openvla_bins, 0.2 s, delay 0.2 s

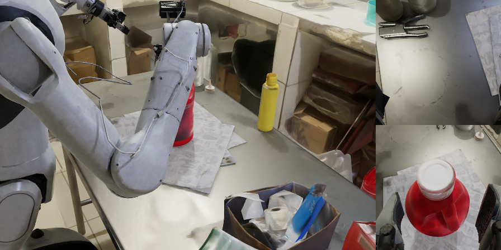R -33 -210 1080, -12 -11 99, 99 -6 11, 81. L -227 -365 1406, 76 40 51, 28 51 -82, 120. Camera 703, 2 -86 -52

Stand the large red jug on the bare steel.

127 128 133 128 128 128 171 128 128 128 128 128 128 255
